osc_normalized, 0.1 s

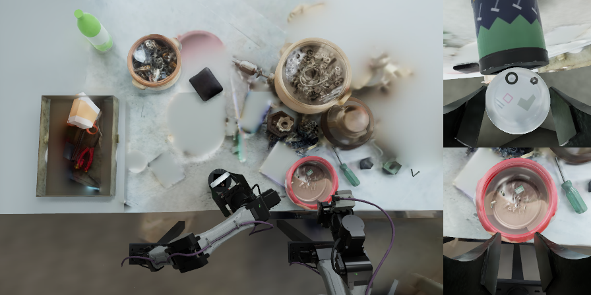R 203 -293 214, 74 6 -67, 8 -100 0, 42. L 275 52 121, 38 45 -81, -60 79 16, 80. Camera 294 51 1306, 9 0 -100, -1 -100 0

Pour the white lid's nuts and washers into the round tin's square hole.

[0.000, 0.000, 0.000, 0.000, 0.000, 0.000, 0.02, -0.013, -0.008, 0.000, 0.061, -0.094, -0.032, 0.10]
